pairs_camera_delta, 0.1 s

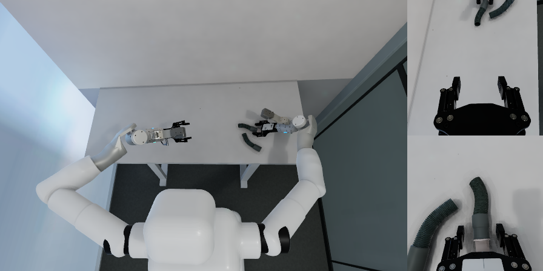R 286 -35 1274, -67 6 74, 34 -87 37, 50. L -74 -20 1075, 74 -11 66, 13 99 2, 58. Camera 1194, -1 -39 -92

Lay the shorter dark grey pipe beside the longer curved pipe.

R: position x=+3 y=-13 z=-31 rotation rx=+0.1 ry=-0.5 rz=+0.1 grip=+8 | L: position x=+0 y=+0 z=+0 rotation rx=+0.0 ry=-0.1 rz=-0.1 grip=+1
